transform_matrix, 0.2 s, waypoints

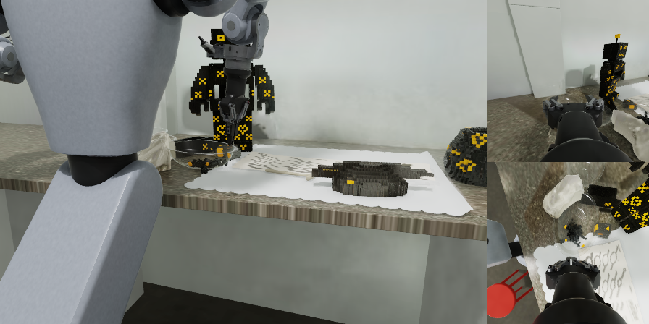R 318 -146 85, 4 12 -99, 96 -29 1, 6. L 416 330 221, 92 -26 -29, -27 -96 -1, 90. Camera -607 -448 270, 93 27 -24, 28 -96 0
right matrix: 0.292 0.956 0.042 0.318 0.948 -0.295 0.119 -0.146 0.126 0.005 -0.992 0.085; gripper: 0.006
left matrix: 0.273 -0.273 0.922 0.416 -0.089 -0.962 -0.259 0.330 0.958 -0.011 -0.286 0.221; gripper: 0.090

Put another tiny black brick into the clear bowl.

right matrix: 0.155 0.987 0.032 0.331 0.982 -0.158 0.107 -0.123 0.110 0.015 -0.994 0.084; gripper: 0.000
